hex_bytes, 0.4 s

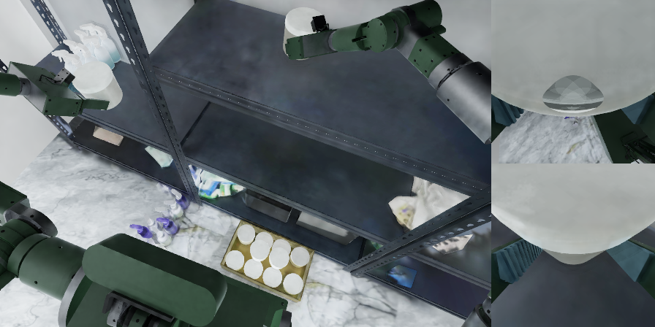R 148 472 597, -22 65 73, 96 1 28, 81. L -389 550 502, 44 74 51, 76 -1 -65, 81. Camera 1578, 0 87 49, 100 0 0

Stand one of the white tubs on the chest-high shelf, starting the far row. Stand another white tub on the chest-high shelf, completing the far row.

9C3726A4078A8028598538108007EC80780F804877
